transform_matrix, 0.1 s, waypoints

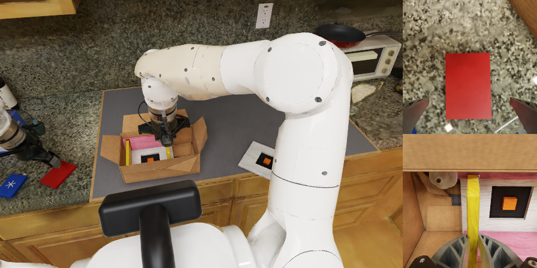R 460 -34 163, 26 1 -97, -1 100 0, 10. L 509 359 82, 21 -15 -97, -56 -83 1, 84. Camera -118 -31 735, 71 -14 -69, -19 -98 0
right matrix: -0.965 -0.012 0.261 0.460 -0.010 1.000 0.008 -0.034 -0.261 0.005 -0.965 0.163; gripper: 0.010
left matrix: 0.803 -0.557 0.210 0.509 -0.537 -0.830 -0.148 0.359 0.257 0.006 -0.966 0.082; gripper: 0.084

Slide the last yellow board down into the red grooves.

right matrix: -0.966 -0.007 0.259 0.460 -0.005 1.000 0.009 -0.035 -0.259 0.008 -0.966 0.151; gripper: 0.000
left matrix: 0.802 -0.557 0.214 0.509 -0.538 -0.830 -0.146 0.359 0.259 0.002 -0.966 0.082; gripper: 0.085
